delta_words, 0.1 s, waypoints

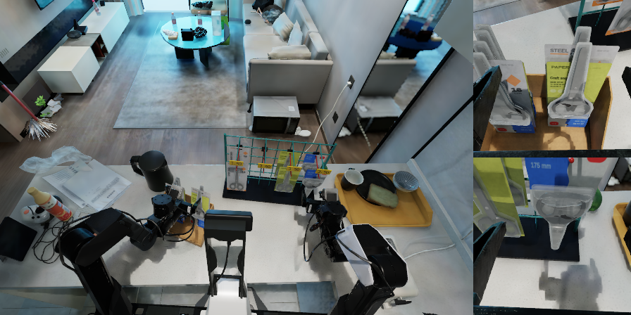R 320 779 433, 11 33 94, 99 0 -11, 100. L -181 808 441, 29 45 85, 95 1 -33, 100. Camera 1051, 1 79 62, 100 -1 0

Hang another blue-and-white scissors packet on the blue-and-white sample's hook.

R right 0 open 1 L left 25 down 2 near 1 tipaway 2 ccw 2 open 1
